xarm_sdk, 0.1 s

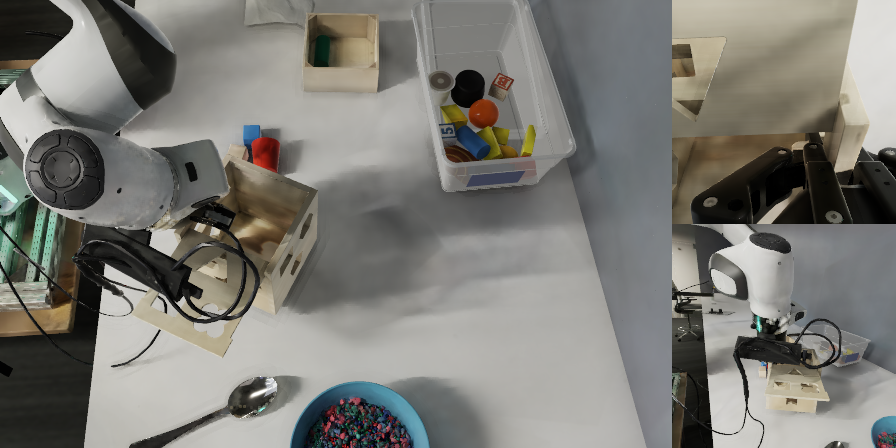R 384 -213 124, 19 38 -91, -86 51 4, 11. Camera 530 -640 884, 3 46 -89, 100 -7 0
arm.set_servo_cartesian([384.4, -213.4, 124.1, 177.7, 24.9, -121.6])
arm.set_gripper_position(111)

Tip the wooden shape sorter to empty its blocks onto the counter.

arm.set_servo_cartesian([396.2, -226.6, 115.3, 180.0, 28.2, -120.6])
arm.set_gripper_position(2)
